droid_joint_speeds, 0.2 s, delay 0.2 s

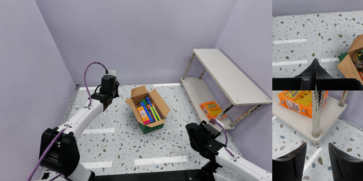R joints 28 47 16 -16 74 46, 216 -371 121, 60 -77 -20, -79 -61 0, 44. L joints -21 92 76 -13 -16 -8, 460 179 232, 88 -4 -47, -5 -100 0, 0. Camera -89 68 812, 68 -4 -73, -6 -100 0

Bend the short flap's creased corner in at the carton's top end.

[-0.29, 0.04, -0.15, 0.65, -0.25, -0.52, 0.51, 0.00, 0.00, 0.00, 0.00, 0.00, 0.00, 1.00]
